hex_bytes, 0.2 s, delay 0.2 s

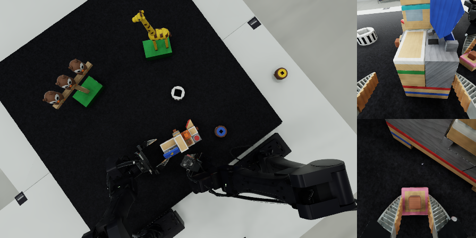R 55 811 -132, -48 86 19, 43 4 90, 30. L -76 779 -87, 77 27 57, 58 8 -81, 90. Camera 833, 0 100 6, 100 0 0

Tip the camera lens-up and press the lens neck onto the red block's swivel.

82C7A26A1808807800E797FC80E8037F67F5801000
